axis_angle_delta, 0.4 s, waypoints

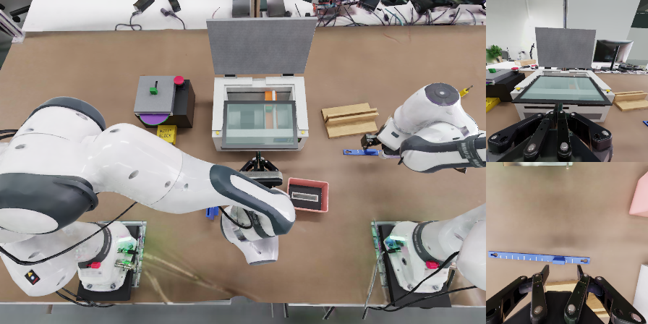R 332 -428 84, 3 -2 -100, -2 100 -2, 61. L 274 -1 155, 94 0 -34, 1 -100 2, 1. Camera -14 35 938, 32 2 -95, 0 -100 -2

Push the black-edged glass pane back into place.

right position: 0.5 -1.7 -0.9; rotation: 0.39 0.53 -0.75 2.9; gripper: 6.2
left position: -0.3 0.0 -0.3; rotation: 0.67 -0.67 -0.31 1.2; gripper: 0.0
